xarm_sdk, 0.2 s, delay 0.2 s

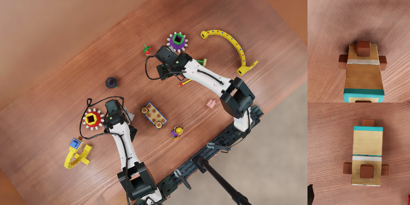R 417 -161 81, 18 -3 -98, -27 -96 -2, 87. L 321 205 71, -13 23 -96, -87 -50 -1, 87. Camera 253 65 1273, 7 -6 -100, -61 -79 0
right.set_servo_cartesian([417.4, -160.7, 80.9, -179.0, -10.6, -16.0])
right.set_gripper_position(809)
left.set_servo_cartesian([321.2, 205.3, 70.6, -179.6, 15.4, -60.2])
left.set_gripper_position(809)

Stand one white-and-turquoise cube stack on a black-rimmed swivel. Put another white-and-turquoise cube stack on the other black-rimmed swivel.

right.set_servo_cartesian([421.4, -167.0, 33.3, -180.5, -12.7, -16.0])
right.set_gripper_position(815)
left.set_servo_cartesian([309.5, 213.1, 26.6, -180.7, 15.6, -60.4])
left.set_gripper_position(812)
